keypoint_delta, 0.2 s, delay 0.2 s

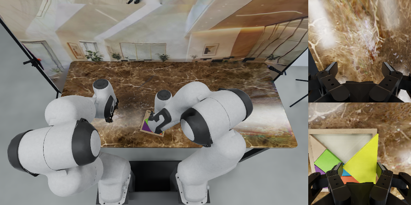R 57 1090 462, 0 100 0, 96 0 -27, 64. L -232 1019 476, 0 100 0, 25 0 97, 85. Camera 1144, 1 88 48, 100 -1 0

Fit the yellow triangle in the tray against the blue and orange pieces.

R498501501537500488460501510 L496501501498499497501500505
